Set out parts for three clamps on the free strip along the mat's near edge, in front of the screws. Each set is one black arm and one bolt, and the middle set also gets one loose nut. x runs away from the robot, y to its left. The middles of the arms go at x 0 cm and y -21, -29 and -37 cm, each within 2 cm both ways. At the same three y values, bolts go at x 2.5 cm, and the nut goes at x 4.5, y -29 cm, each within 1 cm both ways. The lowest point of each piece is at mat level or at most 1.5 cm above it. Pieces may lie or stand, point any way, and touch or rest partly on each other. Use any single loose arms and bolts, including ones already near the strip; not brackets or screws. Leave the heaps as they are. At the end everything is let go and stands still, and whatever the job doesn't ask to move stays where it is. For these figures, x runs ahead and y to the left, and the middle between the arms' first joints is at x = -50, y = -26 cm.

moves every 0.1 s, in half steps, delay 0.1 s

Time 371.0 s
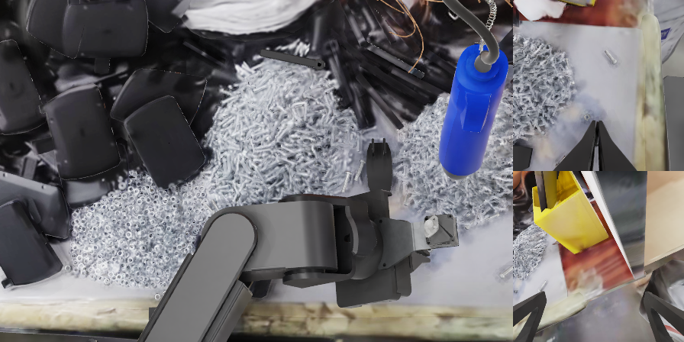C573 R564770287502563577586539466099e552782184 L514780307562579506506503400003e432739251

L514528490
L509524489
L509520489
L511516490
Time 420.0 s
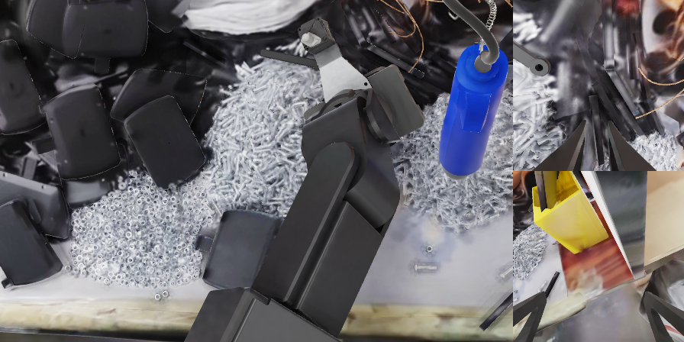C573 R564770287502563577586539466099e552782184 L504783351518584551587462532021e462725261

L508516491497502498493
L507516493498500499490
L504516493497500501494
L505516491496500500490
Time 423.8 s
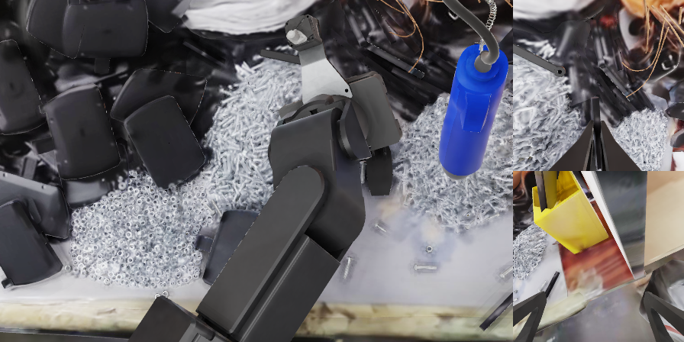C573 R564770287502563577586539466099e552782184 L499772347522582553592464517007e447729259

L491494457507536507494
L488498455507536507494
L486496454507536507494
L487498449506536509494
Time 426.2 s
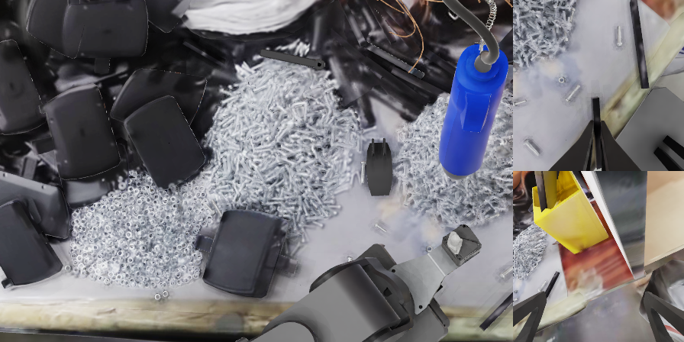C573 R564770287502563577586539466099e552782184 L512780297534592519557496418007e425733253

L517510515
L512504515
L509504512e513484513
L507506511e512484512
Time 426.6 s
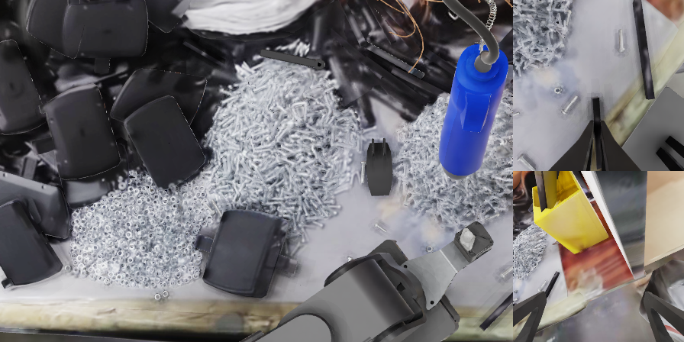C573 R564770287502563577586539466099e552782184 L514782298532593518556497418007e428733254

L504512512
L504516509
L503514507
L501508506
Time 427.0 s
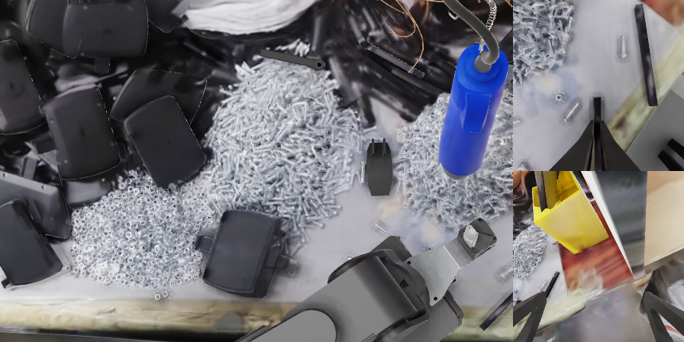C573 R564770287502563577586539466099e552782184 L515783299533592519556497417006e429731255

L502506504
L502506504
L502506504
L502506504
L502506504
L502504501
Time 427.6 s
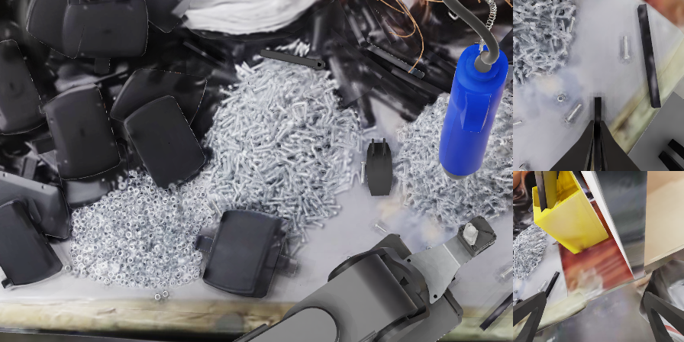C573 R564770287502563577586539466099e552782184 L515783300532593519557497418006e429731255

hold
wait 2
L502500501501500503514
L502500501501500503511
L503500499500502500509
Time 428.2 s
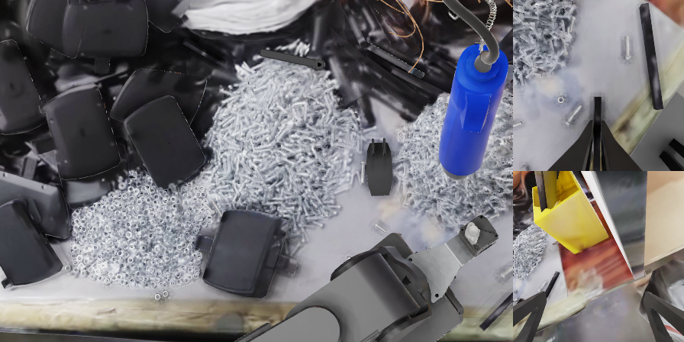C573 R564770287502563577586539466099e552782184 L515784300531593520557498418008e430731255

hold
hold
hold
L499484509
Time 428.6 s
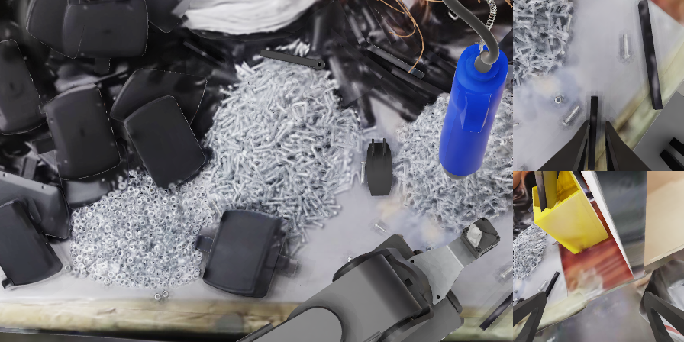C573 R564770287502563577586539466099e552782184 L515784300531593519556498417016e430731256

L499470516
L485454505506494499500
L472440492512492496500
L455442489520494494508
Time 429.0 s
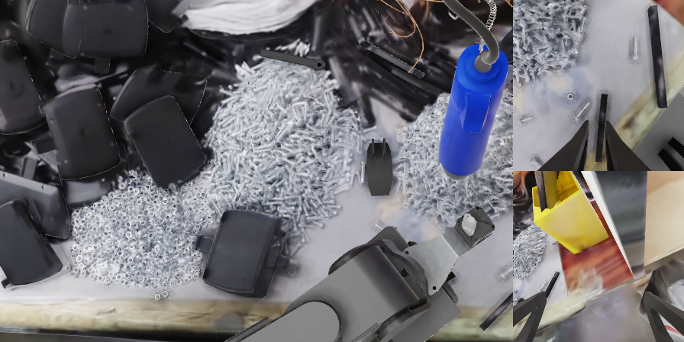C573 R564770287502563577586539466099e552782184 L513781301529593521559500419016e429729256

L440450503525490494508
L445460506520490494505
L455474519518488494520
L459480536518486494519
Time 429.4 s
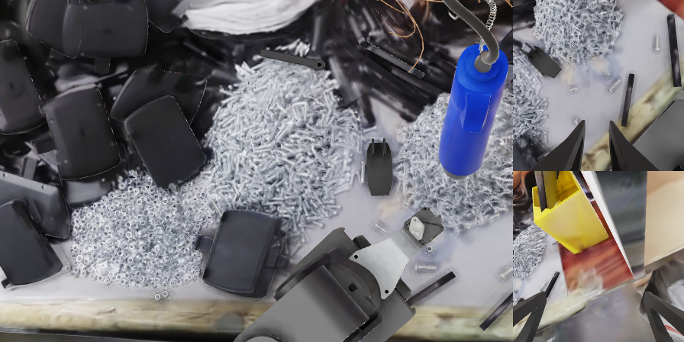C573 R564770287502563577586539466099e552782184 L503772303529589536565510424023e418728253

L454482547517484496510
L450488558515480498521
L457492563513478498520
L455496569511476497510
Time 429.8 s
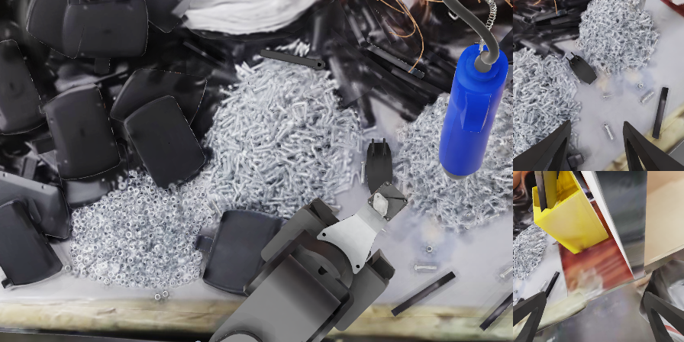C573 R564770287502563577586539466099e552782184 L497769312528582550572517432051e415727251

L471496548508484498500
L475496548505484496520
L482492559507482493520
L475496574507478493511
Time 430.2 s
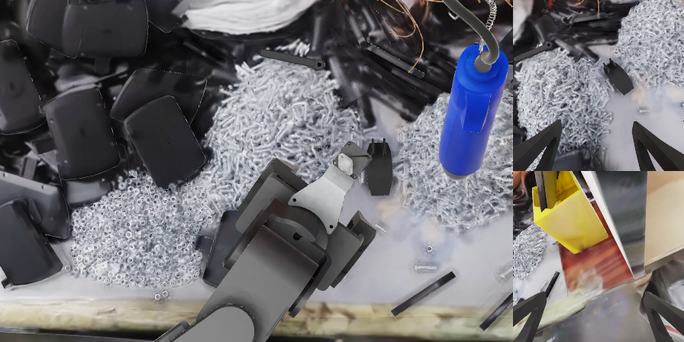C573 R564770287502563577586539466099e552782184 L489770324521579558581519444074e415728251

L483494551505486496500
L483490555503484495509e524504507
L485490566505480491509e533506511
L483498577503476488505
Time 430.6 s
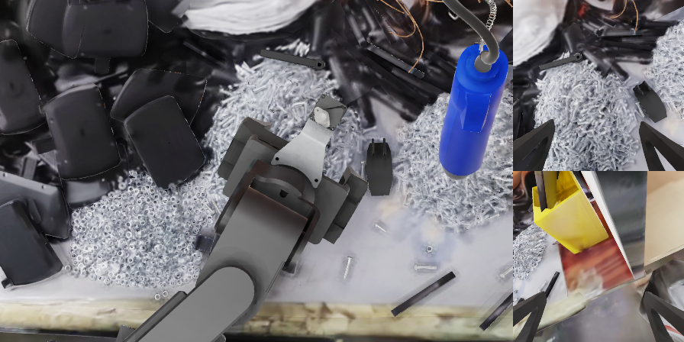C573 R564770287502563577586539466099e552782184 L485770333517576562586519453084e419728253

L484502549500484493500
L482496552500482493500
L488494558502482489500
L493494557499482490500
